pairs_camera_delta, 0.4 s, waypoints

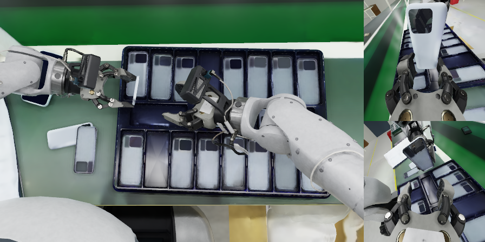R -22 -41 734, -89 -19 42, 38 -82 42, 67. L -117 -67 770, 97 17 16, -16 99 -5, 52. Camera 900, -3 -19 -98

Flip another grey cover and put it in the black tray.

R: position x=-21 y=-21 z=-4 rotation rx=+8.4 ry=-9.4 rz=-6.9 grip=+1 | L: position x=+7 y=-1 z=+0 rotation rx=-8.1 ry=+8.5 rz=-7.9 grip=-10
